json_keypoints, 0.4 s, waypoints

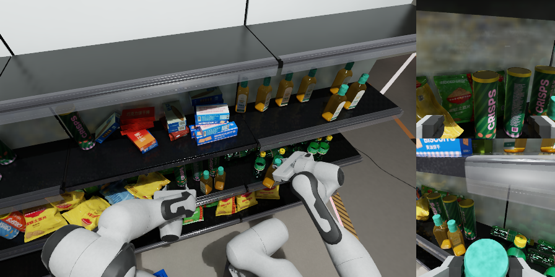R 297 -489 358, 74 40 -54, 45 -89 -5, 33. L 376 3 244, 93 -23 -28, -24 -97 0, 77. Camera -205 -1 1248, 63 -18 -75, -28 -96 -1
{"right": {"points": [208.4, -537.2, 423.2, 284.5, -465.1, 359.1, 308.7, -512.5, 356.6]}, "left": {"points": [264.4, 30.4, 276.7, 364.6, -44.5, 243.6, 388.0, 49.8, 243.7]}}

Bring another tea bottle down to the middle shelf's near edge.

{"right": {"points": [313.3, -450.3, 320.5, 381.2, -372.3, 255.2, 408.7, -410.6, 255.2]}, "left": {"points": [264.2, 30.6, 276.4, 364.4, -44.8, 243.6, 388.1, 50.3, 243.6]}}
